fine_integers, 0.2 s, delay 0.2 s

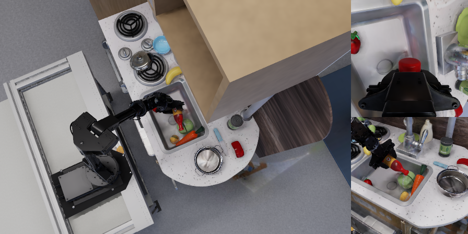R 306 105 107, 46 -9 -88, 86 -20 47, 33. Camera 202 -130 1060, 9 21 -97, 91 -41 0
30594,10484,10710,21337,17074,4393,3266

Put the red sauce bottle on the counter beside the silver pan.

28717,4257,11032,24482,14855,2719,0
